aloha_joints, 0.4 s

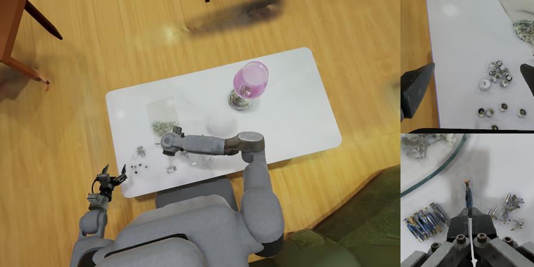R joints -23 71 -53 83 132 6 74, 320 12 37, 0 1 -100, -44 -90 -1, 7. L joints 117 -54 -44 -114 -29 4 10, 294 335 183, 78 -20 -59, -24 -97 2, 88. Camera 193 -97 1232, 15 -3 -99, -23 -97 0
[2.035, -0.950, -0.760, -1.988, -0.500, 0.075, 0.177, 1.00, -0.405, 1.247, -0.918, 1.451, 2.305, 0.097, 1.298, 0.08]

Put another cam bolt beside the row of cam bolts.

[2.035, -0.950, -0.760, -1.988, -0.500, 0.075, 0.177, 1.00, -0.362, 1.294, -0.998, 1.410, 2.298, -0.008, 1.269, 0.00]
